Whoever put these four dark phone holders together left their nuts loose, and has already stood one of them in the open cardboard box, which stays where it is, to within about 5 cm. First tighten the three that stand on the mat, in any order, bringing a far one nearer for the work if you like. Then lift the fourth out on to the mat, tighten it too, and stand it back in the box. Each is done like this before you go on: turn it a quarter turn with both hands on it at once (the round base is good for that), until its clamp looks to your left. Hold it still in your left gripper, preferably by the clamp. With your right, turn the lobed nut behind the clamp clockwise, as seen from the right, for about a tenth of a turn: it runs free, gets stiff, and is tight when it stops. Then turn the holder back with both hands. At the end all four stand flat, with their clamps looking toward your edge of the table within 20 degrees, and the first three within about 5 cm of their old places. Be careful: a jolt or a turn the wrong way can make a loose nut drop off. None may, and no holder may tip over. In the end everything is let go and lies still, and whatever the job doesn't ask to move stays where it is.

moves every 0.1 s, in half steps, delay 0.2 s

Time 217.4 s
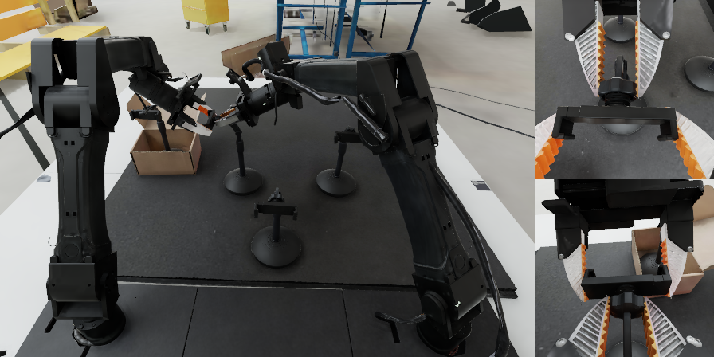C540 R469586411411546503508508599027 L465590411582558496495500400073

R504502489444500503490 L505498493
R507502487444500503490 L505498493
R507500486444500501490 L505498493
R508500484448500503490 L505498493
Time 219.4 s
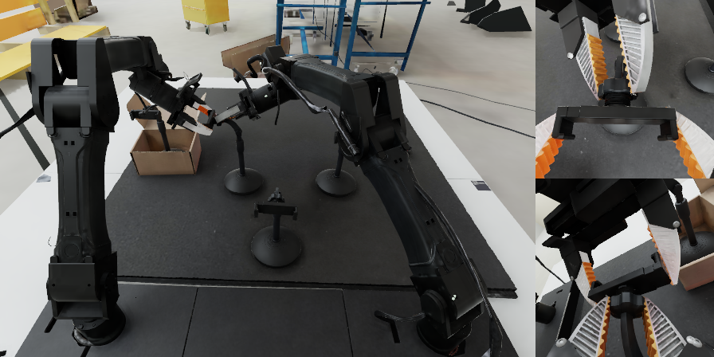C540 R469586411409537483507556583027 L465589411582558496496498400073

R504500484490498499490
R503500486492498497490 L499500497504504499490
R502502488 L497502501506504500490
R501500490 L497502501506504500490
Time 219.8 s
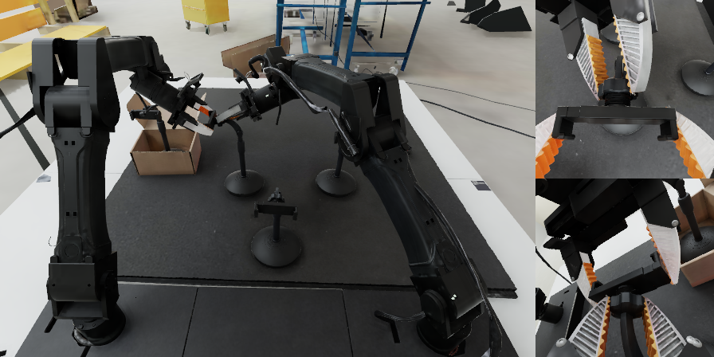C540 R470586410409536481507560580026 L466589410582558495496496400073

R501502492 L497502503506504500490
R501502492 L497502503506504500490
R500502494 L496502505506504500490
R499502496 L496502505508502501490
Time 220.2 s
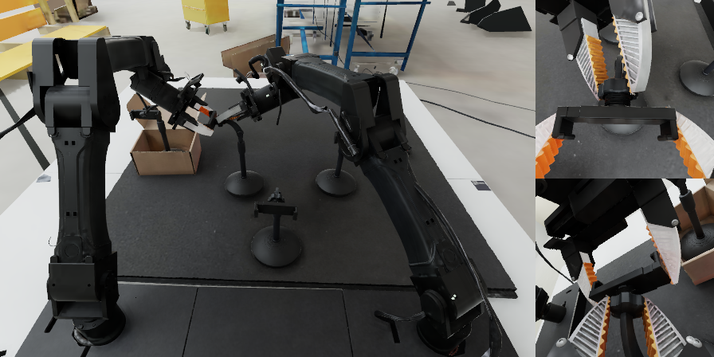C540 R470585409409536480507561579026 L466589410582557494496496400073

R499502496 L496502505506502500490
R499502497501500498528 L496502505506502500490
R498500499503500499528 L495502507508502501490
R498498512516504502520 L495502509
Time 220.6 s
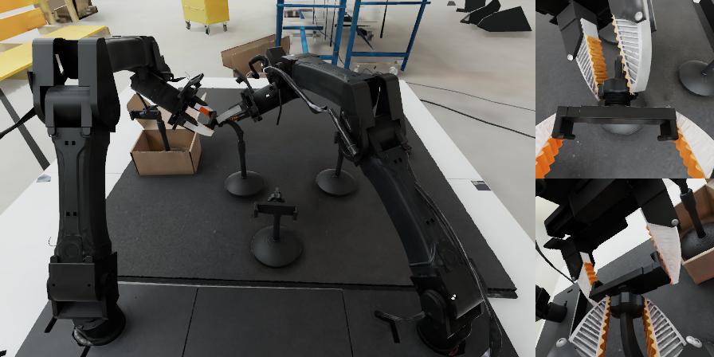C540 R470586408409536479508564577030 L466589409582558494495496400073

R495494532537506505500 L497500508
R500486540548516502500 L499498508
R506476543556524499500 L501498509
R520478545560536492500 L501498509498494499490
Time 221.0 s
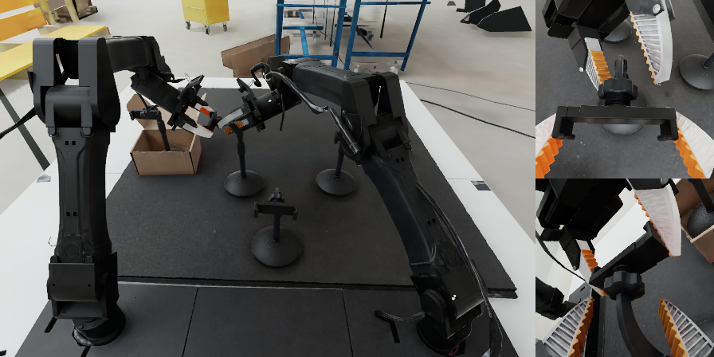C540 R472589406410536476510572568054 L466590409581558493491500400073

R529480549560544486500 L498498512496492499490
R533480550559550483505 L498498512494492498490
R534484553556552480505 L495498513494490498490
R529490555556556480500 L495498513494490498490
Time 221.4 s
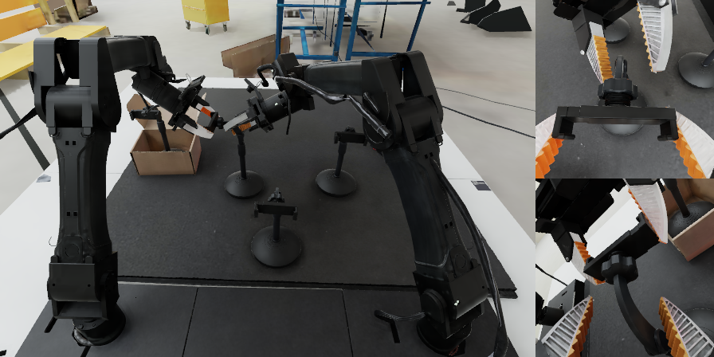C540 R477589405410543492523563574055 L467590408580559492489501401073

R520484558561556484500 L495498513494490498490
R507470562570556489500 L496498511496492499490
R498448571579556492500 L497500509
R496436577583558494500 L496500505
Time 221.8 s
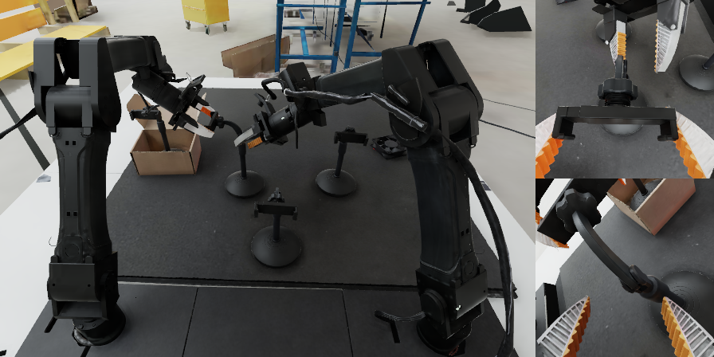C540 R484599401419558510548556567058 L467589409581558493492500400073

R494430581583558494500 L497500503
R499430580581560493500
R501428579579560492500
R503424580575560491500
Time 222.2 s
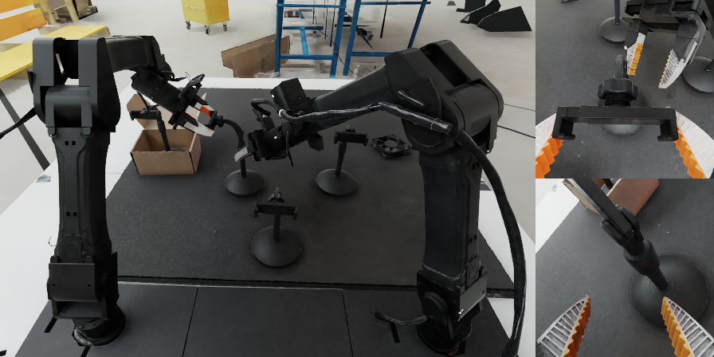C540 R485607399432566532567540562058 L466589410581558495494499400073

R503420582575562491500
R499416585572560490496
R500422583567558490500
R501426579560550494500
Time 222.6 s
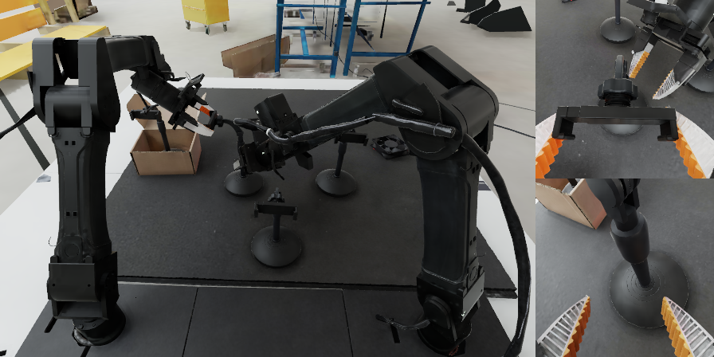C540 R485612399449569552582522552058 L466589410581559495494499400073

R497430580554544496500
R491426580553538500500
R483422577552536502500
R484422569548530502500
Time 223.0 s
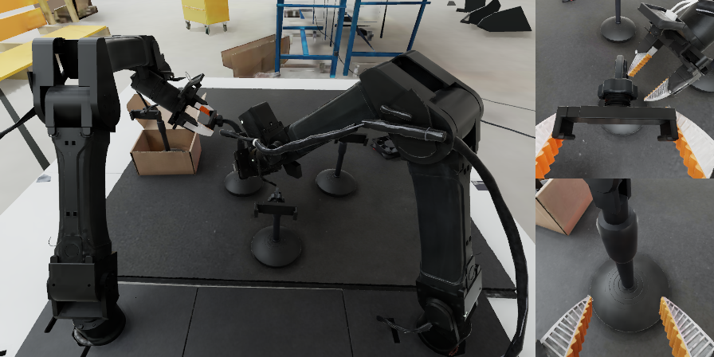C540 R486614401466568564591507540055 L466589410581559495494499400073

R482424563545526504495
R479426558543524505495
R480428555541520504500
R484430550540516506500
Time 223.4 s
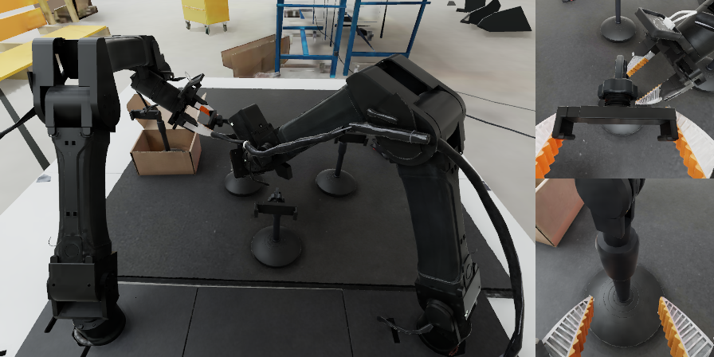C540 R485614404474566570594502533052 L466589410581559495494500400073

R487430548538514507500
R489428549538514507500
R489428549538514507500
R489428549538514507500
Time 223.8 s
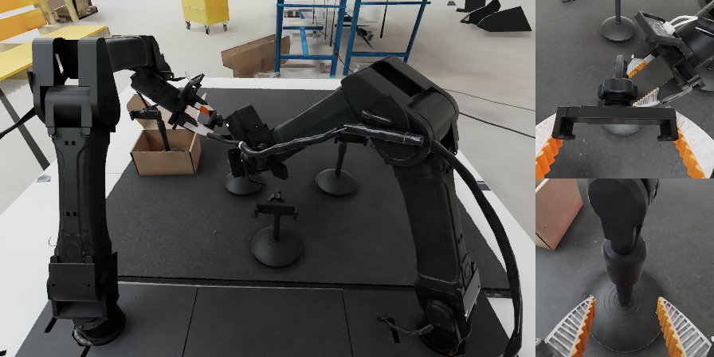C540 R484615405476566571595501532051 L466589410581559495494500400073

R488430547537512509500
R488436540535510510500
R489444536530508511500
R489450530526508511500
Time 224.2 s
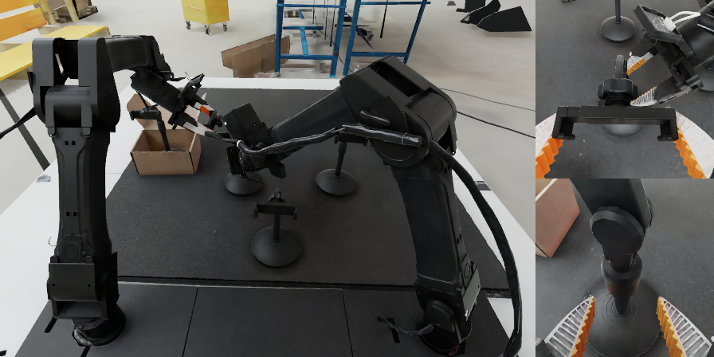C540 R484612407478563575596498529051 L466589410581559495494500400073

R489458524519506511500
R489466519515504512500
R489474513511500510500
R491484507506500508500
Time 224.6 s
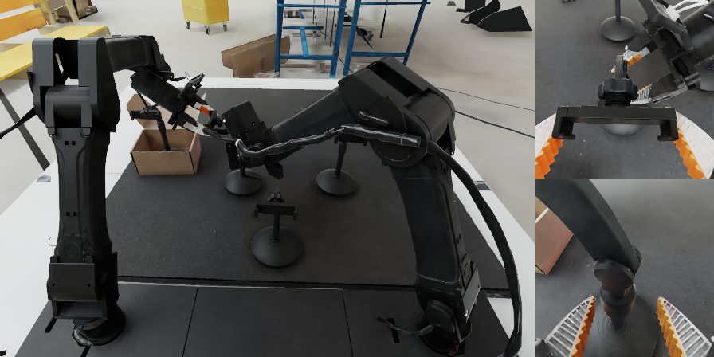C540 R484608410481556581596496526051 L466589410581559495494500400073

R494492504
hold
hold
hold
